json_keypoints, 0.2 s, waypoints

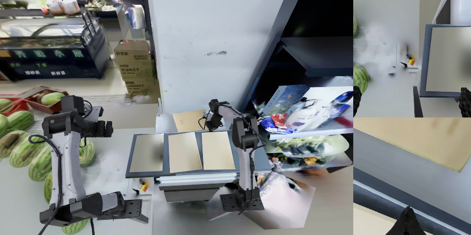R 444 -232 25, 1 9 -100, 45 -89 -8, 0. L 270 355 326, 48 0 -88, -1 -100 -1, 94. Camera -115 36 885, 62 -4 -78, -5 -100 0
{"right": {"points": [443.4, -243.1, 144.3, 440.0, -223.1, 25.6, 449.0, -240.9, 24.0]}, "left": {"points": [213.3, 355.3, 431.5, 269.9, 298.4, 325.7, 271.0, 412.4, 326.4]}}

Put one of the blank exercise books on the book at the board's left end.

{"right": {"points": [431.0, -245.2, 146.2, 428.2, -224.5, 27.6, 437.4, -242.3, 26.0]}, "left": {"points": [213.2, 355.3, 431.5, 269.8, 298.4, 325.7, 271.0, 412.4, 326.4]}}
